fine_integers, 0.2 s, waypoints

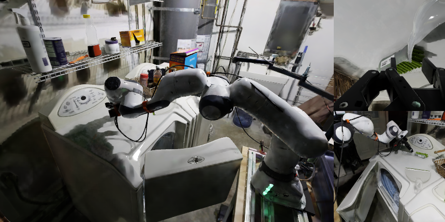R 892 -30 62, 42 -52 -74, 66 74 -14, 45. Camera 245 676 601, 34 -78 -52, -90 -43 6
89201,-2986,6171,8127,23347,-4952,4478

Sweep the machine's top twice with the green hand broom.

88958,-3229,4378,8012,23080,-4869,4442
